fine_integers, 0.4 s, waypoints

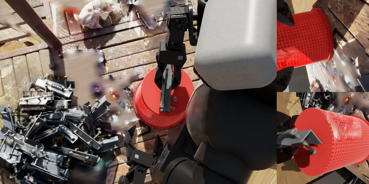R 169 4 299, -26 55 -79, -91 -42 0, 27. L 153 149 130, 25 -83 -49, 95 13 27, 92. Camera 160 203 1162, 9 -16 -98, -86 -51 0
16865,380,29950,-22613,14489,7726,2713,15327,14864,13018,15224,15007,-5794,9240

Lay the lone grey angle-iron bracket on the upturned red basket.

16387,565,28972,-22656,14428,7824,0,15330,14861,13022,15223,15004,-5791,9236
